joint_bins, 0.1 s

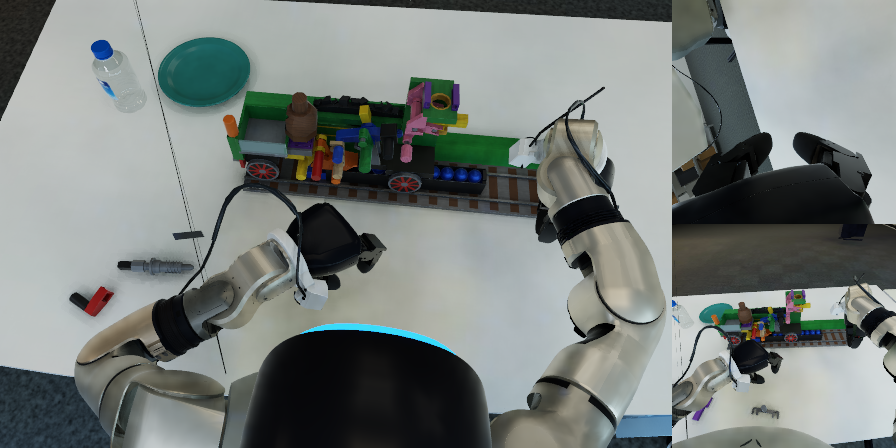R joints -70 -45 70 37 -27 31 79, 309 -235 108, -70 6 -71, 69 -20 -70, 21, tips -15 65 131, -15 94 129, -51 38 63. L joints -14 43 -42 -37 44 14 -21, 226 24 86, 3 -27 -96, 53 -81 25, 29, tips 5 61 127, 6 97 133, 43 37 57. Camera -4 10 699, 44 6 -90, 14 -99 0

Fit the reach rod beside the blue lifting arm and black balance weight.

128 128 128 129 128 128 128 74 128 128 128 128 128 128 128 128 128 132 131 131 128 117 127 124 94 128 128 128 128 128 128 128 128 128
